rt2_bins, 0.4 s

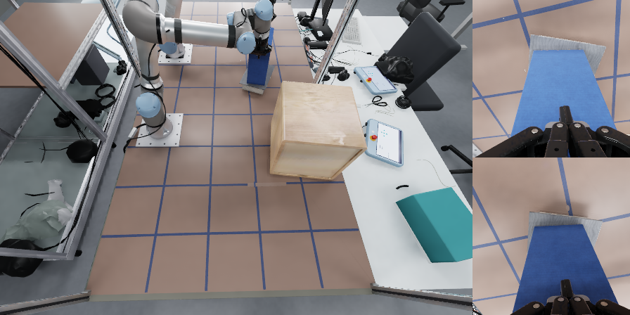R 587 -80 290, 7 37 -93, -98 20 0, 0. L 639 182 294, -8 -37 -92, 98 -21 0, 1. Camera 421 -1124 993, 3 49 -87, 100 -3 2

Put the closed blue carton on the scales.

0 127 121 144 128 128 128 255 129 135 144 128 128 128 254
